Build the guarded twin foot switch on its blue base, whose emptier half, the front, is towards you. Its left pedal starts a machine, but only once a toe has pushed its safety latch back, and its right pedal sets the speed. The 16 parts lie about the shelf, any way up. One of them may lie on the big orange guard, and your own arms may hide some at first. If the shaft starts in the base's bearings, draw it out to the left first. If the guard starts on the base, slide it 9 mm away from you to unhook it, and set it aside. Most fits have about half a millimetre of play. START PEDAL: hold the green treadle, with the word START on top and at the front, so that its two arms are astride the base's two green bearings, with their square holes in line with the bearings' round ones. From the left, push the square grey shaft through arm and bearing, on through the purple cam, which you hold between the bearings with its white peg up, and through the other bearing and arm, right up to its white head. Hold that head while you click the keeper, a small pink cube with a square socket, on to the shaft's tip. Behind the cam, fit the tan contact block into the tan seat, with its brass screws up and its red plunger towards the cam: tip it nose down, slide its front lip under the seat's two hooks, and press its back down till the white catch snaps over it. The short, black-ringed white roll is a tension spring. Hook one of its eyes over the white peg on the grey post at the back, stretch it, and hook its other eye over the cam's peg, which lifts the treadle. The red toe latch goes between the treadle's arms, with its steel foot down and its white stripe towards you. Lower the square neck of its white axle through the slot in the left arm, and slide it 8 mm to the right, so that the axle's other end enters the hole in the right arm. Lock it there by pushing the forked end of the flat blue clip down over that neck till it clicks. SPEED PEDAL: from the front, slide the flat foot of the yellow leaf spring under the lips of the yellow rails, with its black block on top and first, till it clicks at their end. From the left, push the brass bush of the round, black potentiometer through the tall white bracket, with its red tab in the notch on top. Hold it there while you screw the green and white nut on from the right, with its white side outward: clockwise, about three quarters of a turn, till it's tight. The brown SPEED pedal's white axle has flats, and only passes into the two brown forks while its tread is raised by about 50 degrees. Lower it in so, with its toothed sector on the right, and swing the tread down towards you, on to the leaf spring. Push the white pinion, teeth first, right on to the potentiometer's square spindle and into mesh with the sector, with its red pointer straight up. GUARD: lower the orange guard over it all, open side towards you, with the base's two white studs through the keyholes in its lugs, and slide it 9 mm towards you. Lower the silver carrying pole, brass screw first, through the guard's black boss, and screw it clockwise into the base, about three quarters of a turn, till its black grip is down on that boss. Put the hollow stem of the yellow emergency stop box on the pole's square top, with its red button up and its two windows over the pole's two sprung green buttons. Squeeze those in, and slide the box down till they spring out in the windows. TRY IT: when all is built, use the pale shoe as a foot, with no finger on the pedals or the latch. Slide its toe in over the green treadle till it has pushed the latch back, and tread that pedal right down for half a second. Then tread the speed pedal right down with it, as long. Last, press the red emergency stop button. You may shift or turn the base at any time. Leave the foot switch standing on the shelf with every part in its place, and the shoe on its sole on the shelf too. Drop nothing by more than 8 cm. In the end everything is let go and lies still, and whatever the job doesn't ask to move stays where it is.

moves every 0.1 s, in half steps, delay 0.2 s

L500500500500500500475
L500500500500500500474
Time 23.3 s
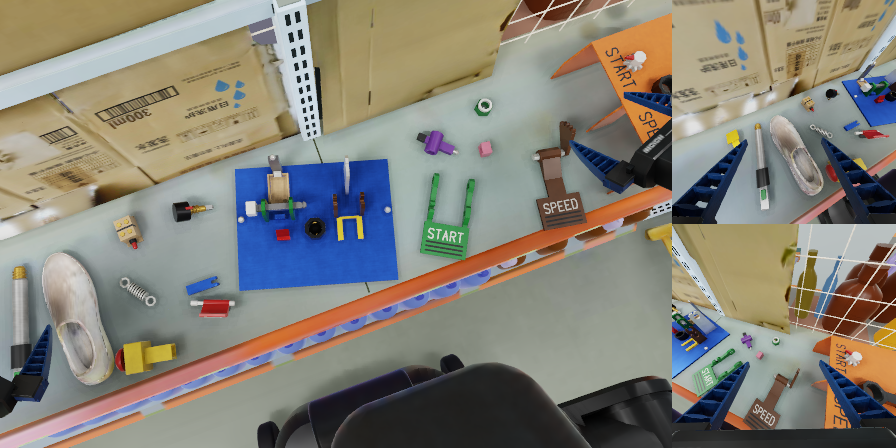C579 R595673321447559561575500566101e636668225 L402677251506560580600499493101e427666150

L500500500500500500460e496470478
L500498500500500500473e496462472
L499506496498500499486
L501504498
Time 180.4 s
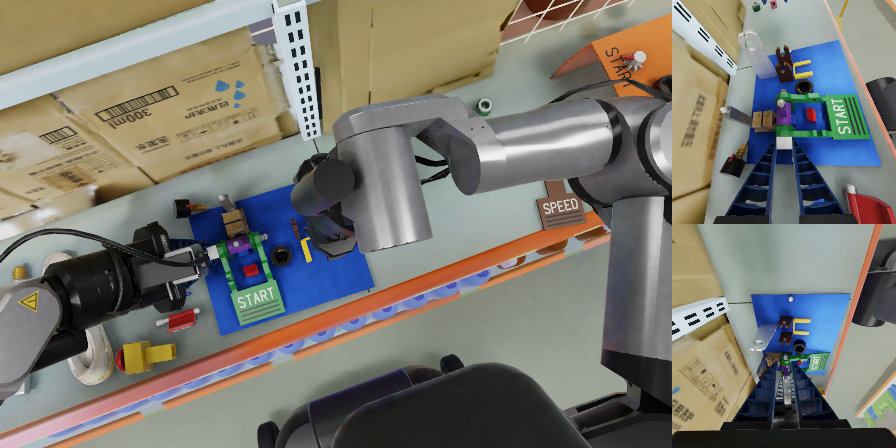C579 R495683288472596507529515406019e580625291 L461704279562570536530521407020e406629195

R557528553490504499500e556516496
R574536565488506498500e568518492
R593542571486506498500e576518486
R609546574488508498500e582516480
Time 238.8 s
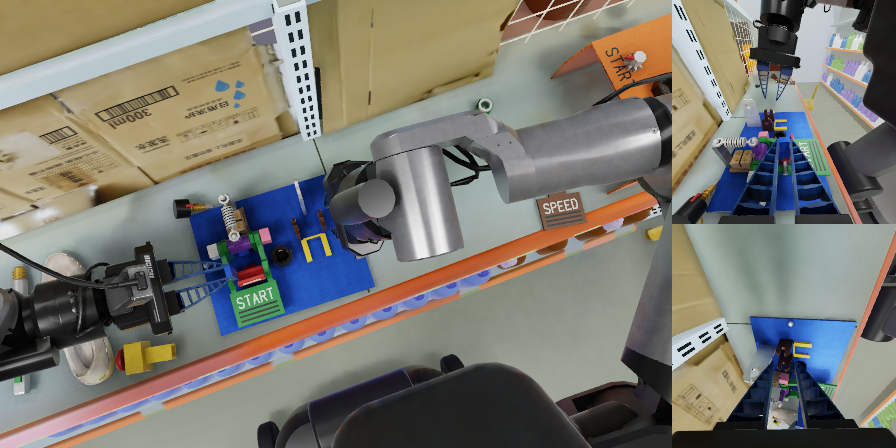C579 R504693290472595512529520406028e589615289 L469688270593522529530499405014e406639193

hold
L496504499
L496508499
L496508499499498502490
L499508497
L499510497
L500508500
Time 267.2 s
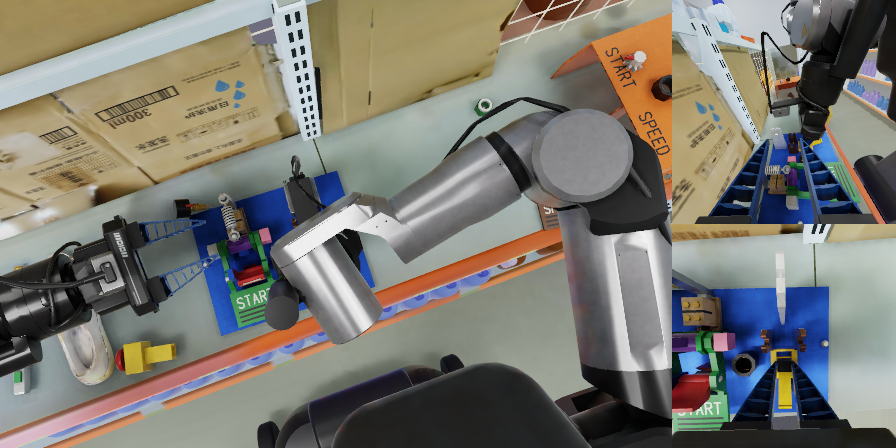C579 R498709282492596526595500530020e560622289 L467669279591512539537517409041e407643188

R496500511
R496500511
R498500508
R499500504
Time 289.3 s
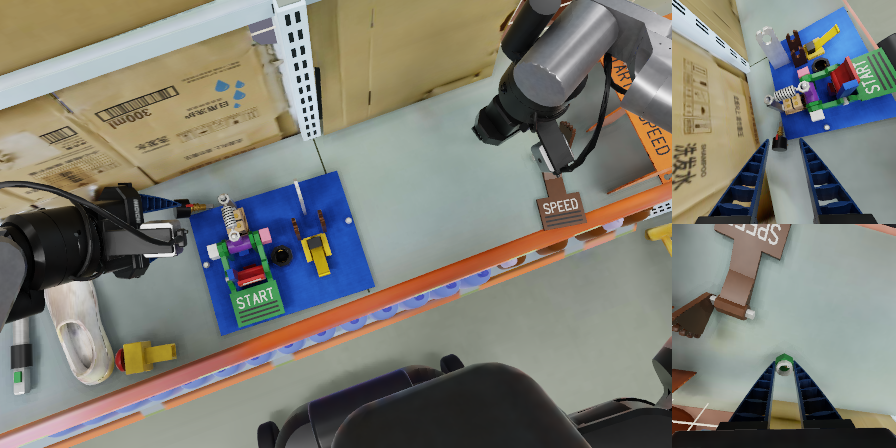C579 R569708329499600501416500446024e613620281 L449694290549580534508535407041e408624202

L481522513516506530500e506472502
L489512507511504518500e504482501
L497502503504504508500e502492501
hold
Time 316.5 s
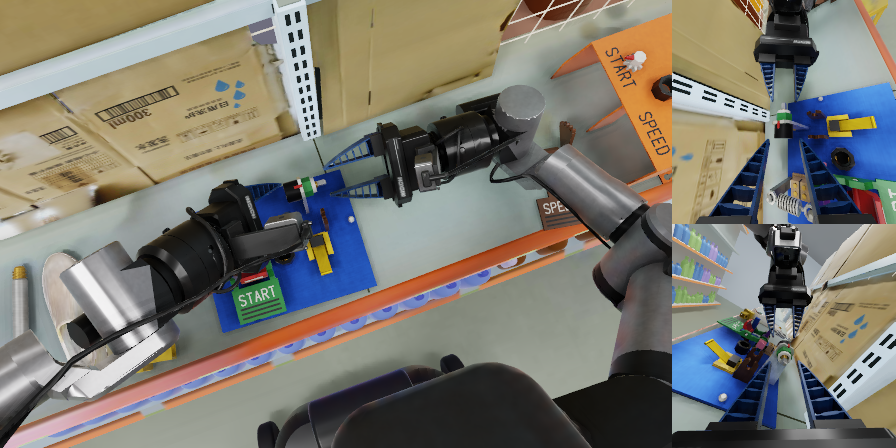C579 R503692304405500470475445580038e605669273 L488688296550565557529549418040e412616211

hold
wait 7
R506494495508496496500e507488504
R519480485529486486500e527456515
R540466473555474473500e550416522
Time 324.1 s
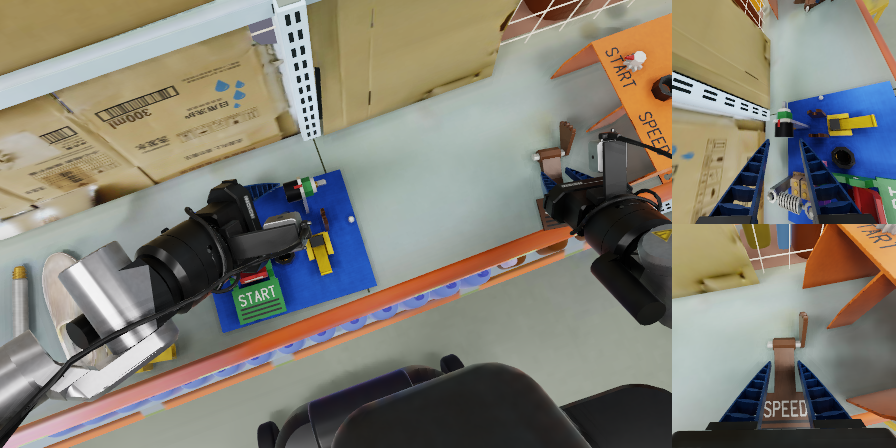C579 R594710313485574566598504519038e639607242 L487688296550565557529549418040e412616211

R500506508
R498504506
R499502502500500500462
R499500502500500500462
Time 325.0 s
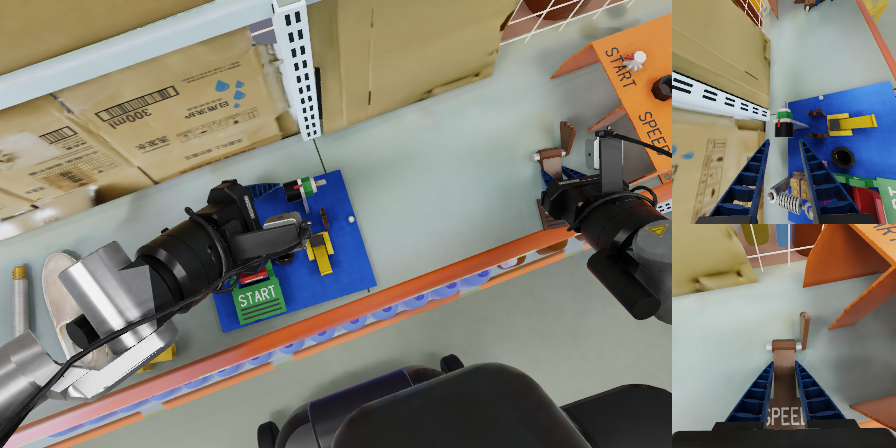C579 R594711314485574565598504518030e639608244 L487688296550565557529549418040e412616211

R499476504e497480491
R499488504e496488501
R501502496
hold
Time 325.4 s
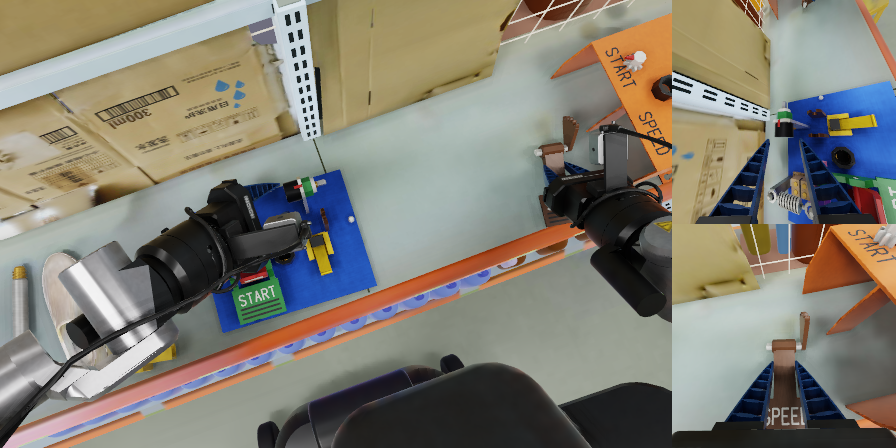C579 R594708315485574566598504518030e639606243 L487688296550565557529549418040e412616211

hold
hold
L488484498496492501500e499492491
L465456491485476500500e496476474
L462444486485474500500e496472467
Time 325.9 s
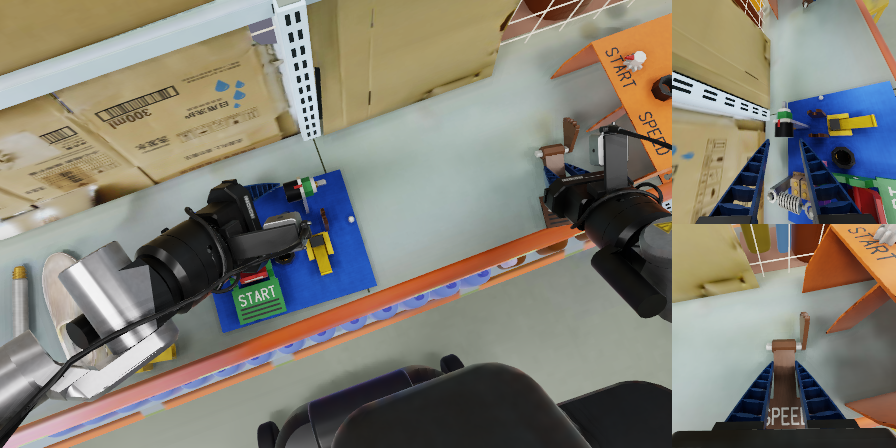C579 R594708314485574565598504518030e639605243 L486688296549567556530548418040e412615210

L481464494494488500500e497486482
L499490497
L500498500
hold
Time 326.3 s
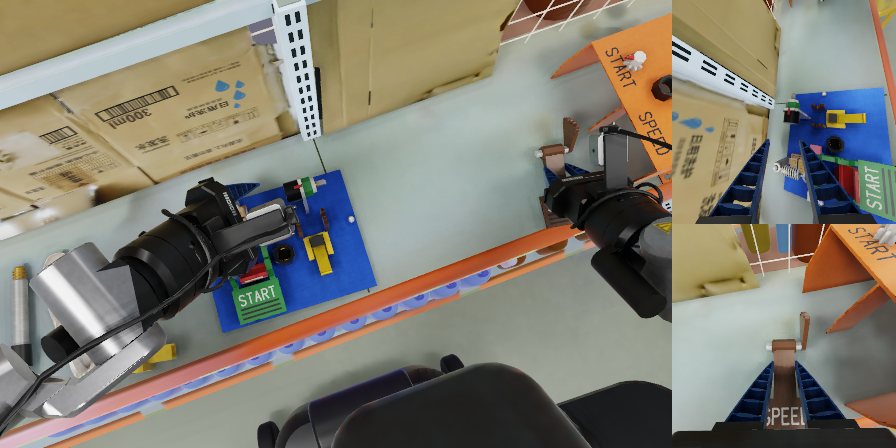C579 R594708314485574565598504518030e639605243 L482680294542570557540542418040e412612207

hold
L482506498494490500500e499496496
L434512496476466497500e500488487
L387512486460440494500e501476477
L365504470451422489500e501470469
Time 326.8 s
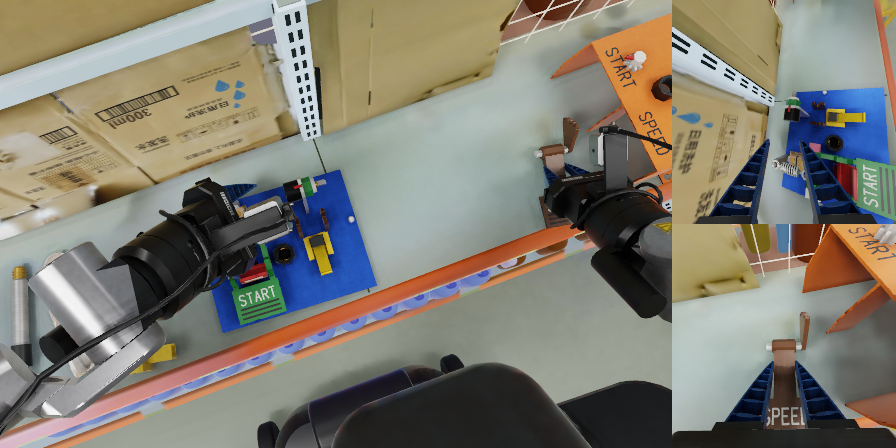C579 R594708314485574565598504518030e639605243 L478682293539573556545538419040e412611206

L378494453450422484500e502472467
L408484452459434483500e501478469
L448484467474458488500e502486480
L479490487490482497500e500494492
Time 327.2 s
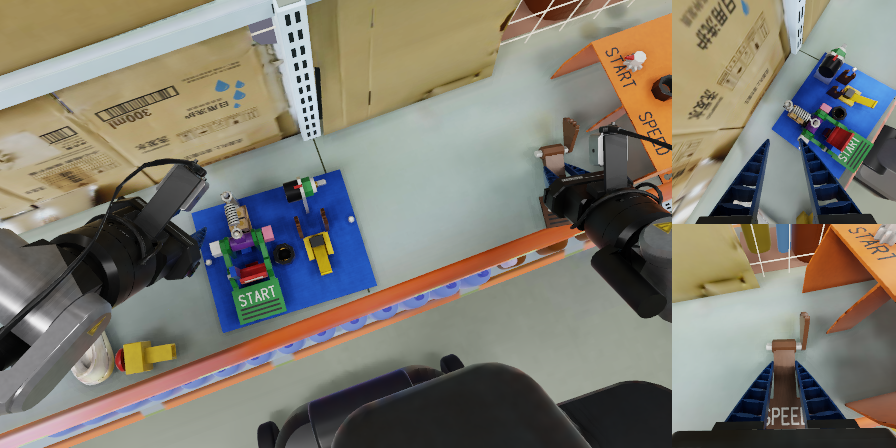C579 R594708314485574565598504518030e639605243 L455683286521588542584506446040e412606201

L494496498
hold
hold
hold
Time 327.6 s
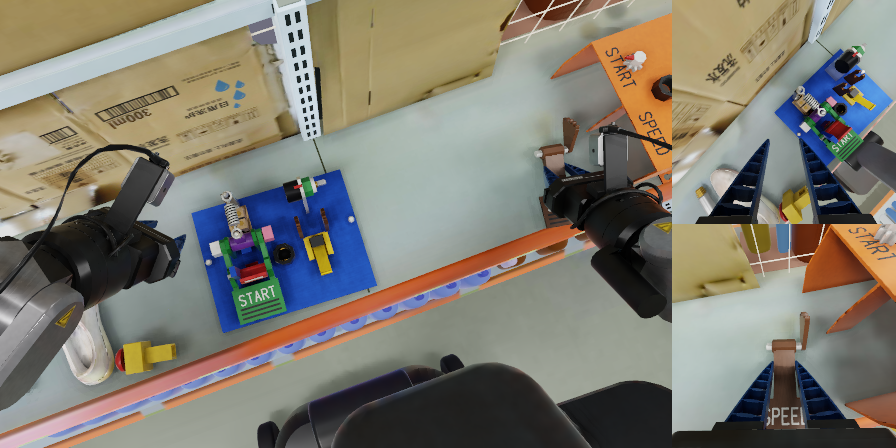C579 R594708314485574565598504518030e639606243 L450681283518591538590500457040e412605199

R497498503e500502500
R490494512501504503490e500506506
R476488524504508508490e499512516
R460480534505512512490e499518525
R448476538504514514490e496522532
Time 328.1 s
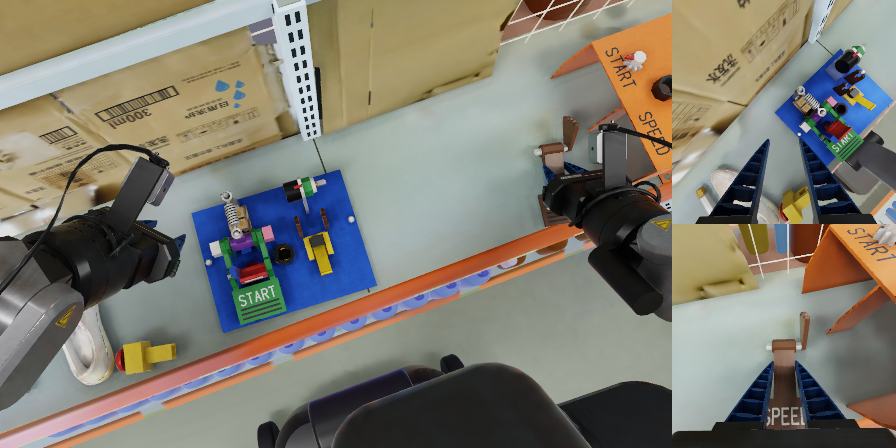C579 R593708316486574566599505516030e639606244 L450681283518591538590500457040e412605199

R437470539502516515490e491524541
R426466535499516516490e485524548
R418462529499514516490e479524552
R415462517496514513490e474522557
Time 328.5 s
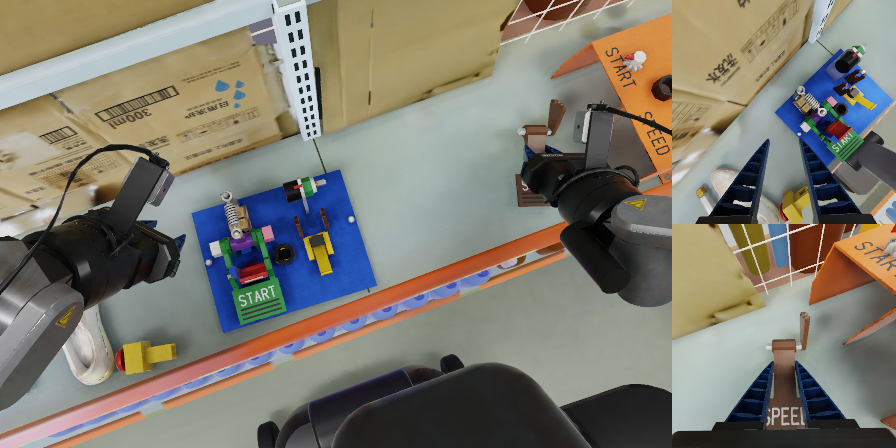C579 R583704322487572568599514504030e637611251 L450681283518591538590500457040e412605199

R410460505492512512490e466516561
R408454494491508510490e458508560
R412454479488506505490e452502558
R417452465487502500490e449498557
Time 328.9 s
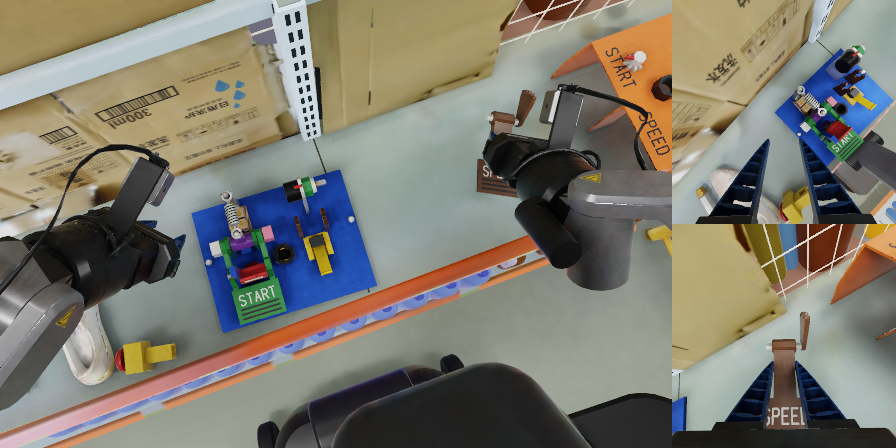C579 R568698324489575565597522491030e632615262 L450681283518591538590500457040e412605199

R425452458489498496490e444492552
R438454449488496492490e443486547
R450454445489494488490e441480540
R460454448492492487490e444478533
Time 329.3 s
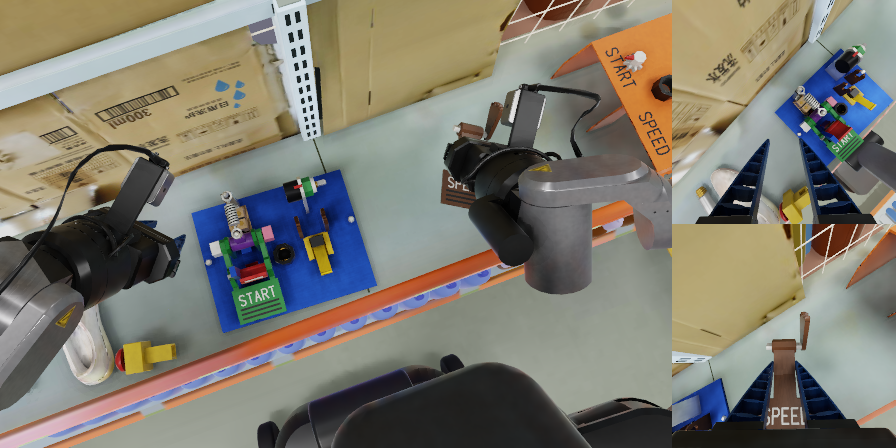C579 R553689313493584555597517486030e620614274 L450681283518591538590500457040e412605199

R471456451494492486490e450476526
R480462456496492486490e454478519
R488468465499492489490e464480514
R493474475500494492490e474484509
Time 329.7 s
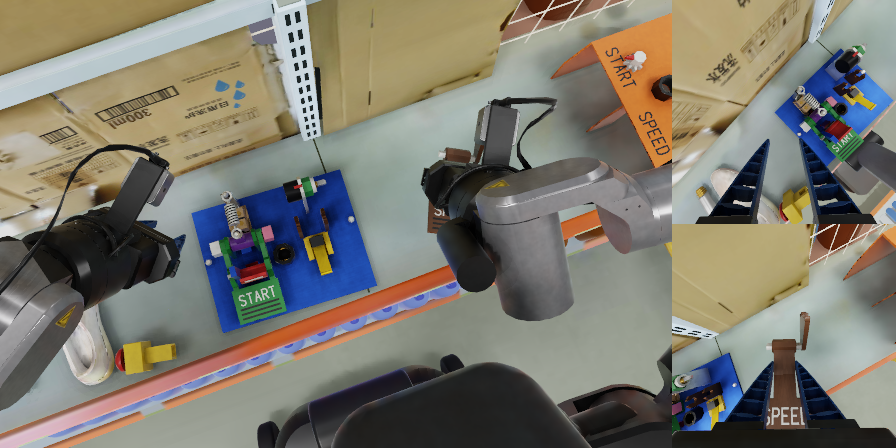C579 R548683303500587549599507489030e611610279 L450681283518591538590500457040e412605199

R496484486500496494490e482490505
R497492495e491494501
R498496499
hold
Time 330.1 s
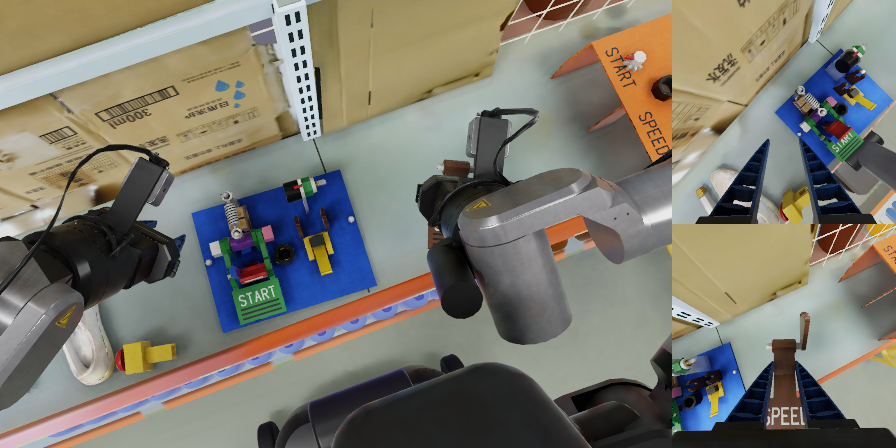C579 R547679299503587549600501492030e606608281 L450681283518591538590500457040e412605199

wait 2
R497500501e497500501
R489502503494498498490e487502507
R479506502487496494490e475504513
R464512501483494493490e460506519
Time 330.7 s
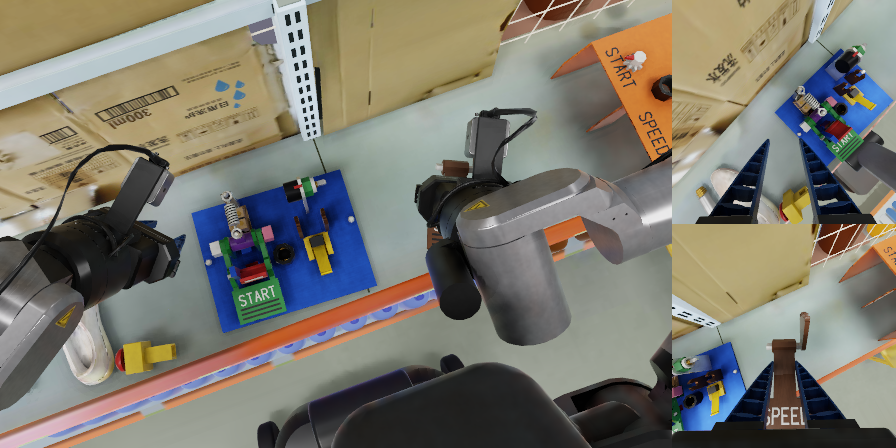C579 R546679299503588548600500493030e604608282 L450681283518591538590500457040e412605199

R454516498478492491490e449510522
R445516495473490492490e440512523
R438518491471490493490e432514523
R430522484467488492490e424516520
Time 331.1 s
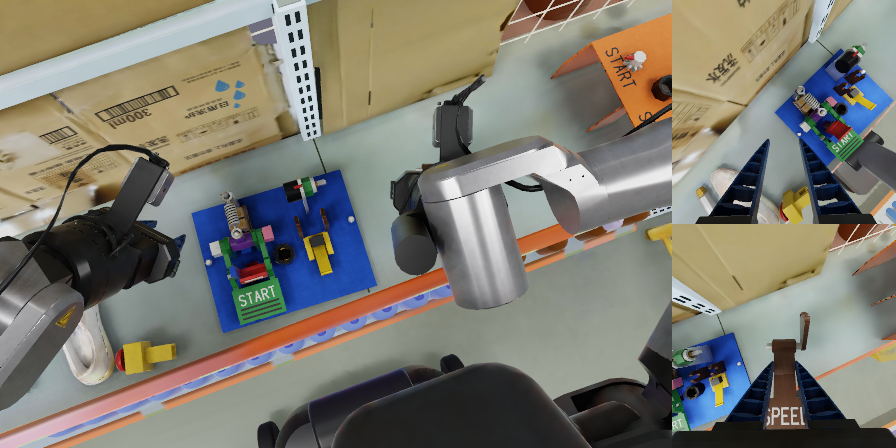C579 R539681298506593536600494499030e597609285 L450681283518591538590500457040e412605199

R425522479464486493490e419520519
R420520475466486496490e419522512
R420520469465486497490e418522508
R423520465466486500490e422522503
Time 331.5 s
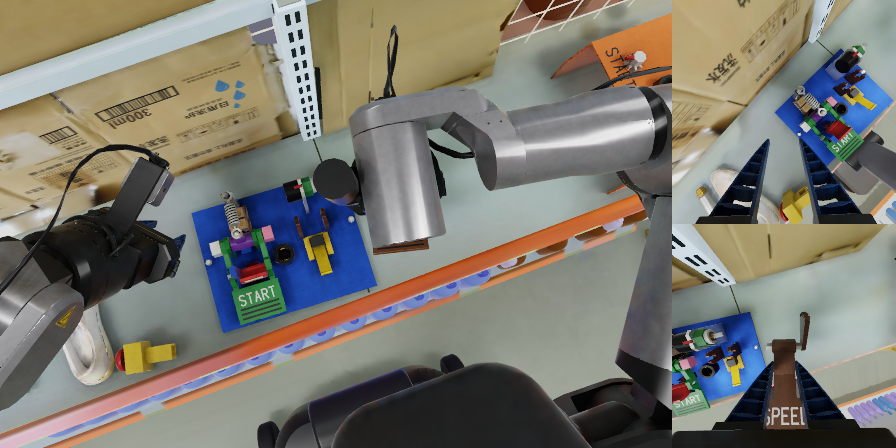C579 R524685295509599514599489511030e582613289 L450681283518591538590500457040e412605199

R425518466468488502490e427522498
R431516466472490504490e433522494
R441514469476490503490e442520492
R452510472480492504490e452518491
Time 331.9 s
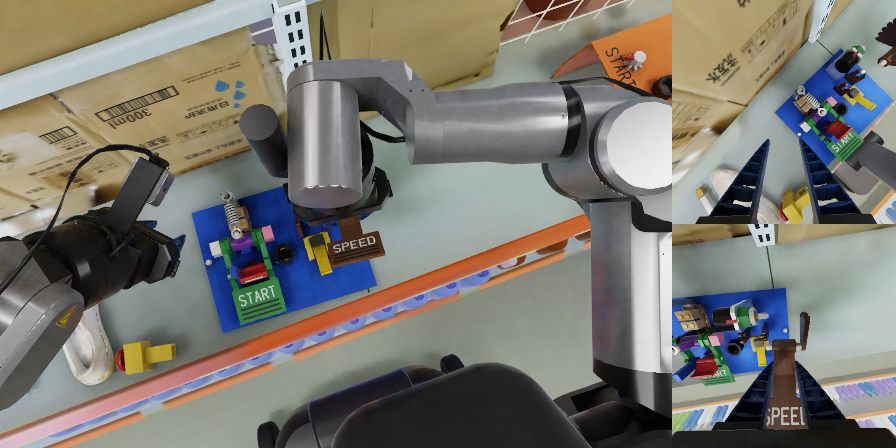C579 R509688287508599491597494524030e566617289 L450681283518591538590500457040e412605199

R465508478484496503490e464514493
R478506489491498501490e478508495
R491504495e490504497
hold
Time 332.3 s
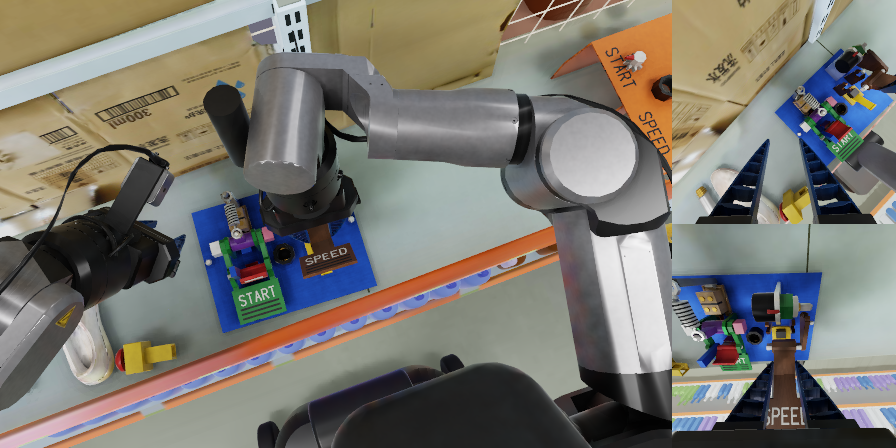C579 R500690282507597479596500529030e558620288 L450681283518591538590500457040e412605199

hold
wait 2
R499502504
R498504508504500501490
R497506510
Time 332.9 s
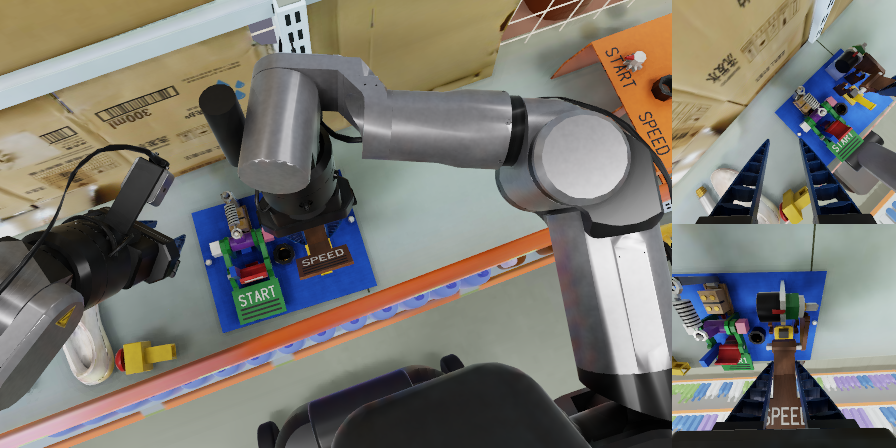C579 R499690282507597478596500530030e557620288 L450681283518591538590500457040e412605199

R497506510
R497506510504500501490
R498508508e501486498
R500506508e501484498
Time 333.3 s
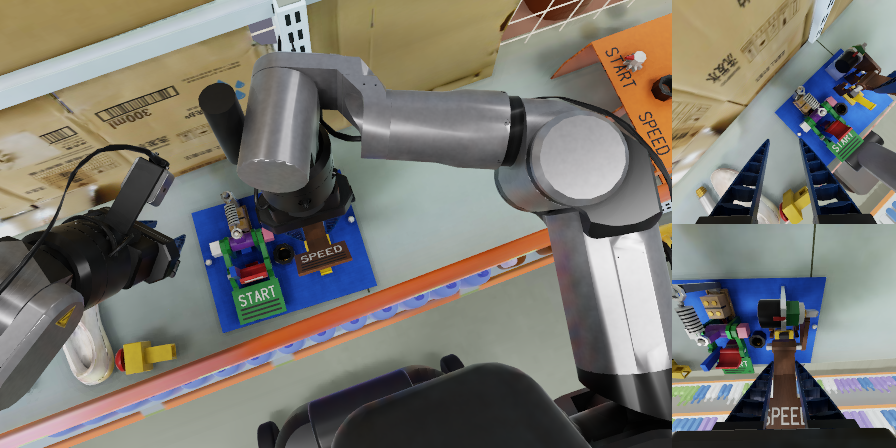C579 R499691284506598480595500530030e556620288 L450681283518591538590500457040e412605199

R498502514504500501490
R496502511
R498504512506500502490
R498504512
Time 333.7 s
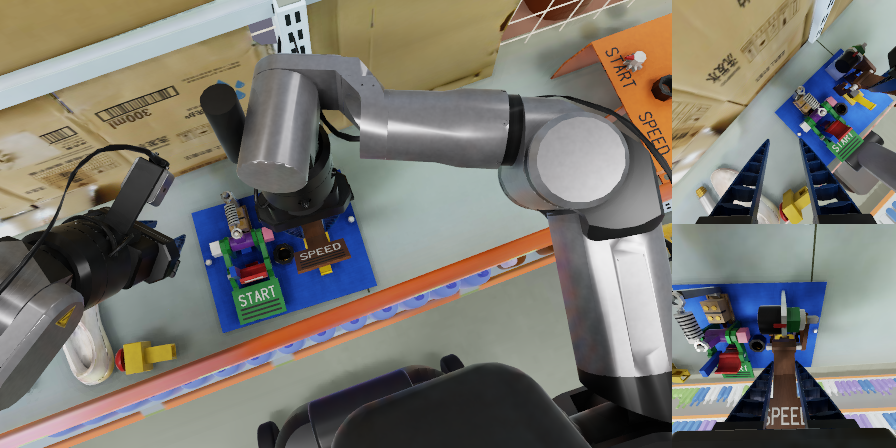C579 R498693285506598481595500530030e556618287 L450681283518591538590500457040e412605199

R499504510
R497504510504500501490
R497502503
hold
